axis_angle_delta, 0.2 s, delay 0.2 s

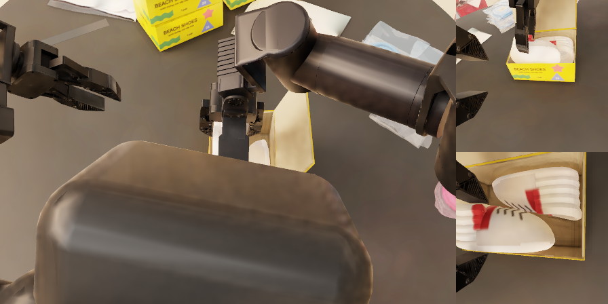R 467 80 122, 21 10 -97, -24 97 5, 67. L 404 287 239, 35 -54 -76, -19 75 -63, 41. Camera 20 -37 833, 49 13 -86, 26 -97 0

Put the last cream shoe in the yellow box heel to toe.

right position: 0.0 0.0 -3.0; rotation: -0.52 0.55 -0.65 0.2; gripper: 5.1
left position: 0.0 0.0 0.0; rotation: -0.40 -0.01 -0.92 0.1; gripper: 4.2
